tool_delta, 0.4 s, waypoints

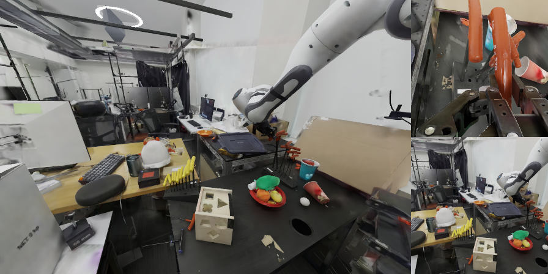R 393 260 705, 71 69 16, 36 -17 -92, 19. Camera 564, 0 35 94, 100 -1 0

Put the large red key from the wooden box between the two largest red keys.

R494499501500500500481
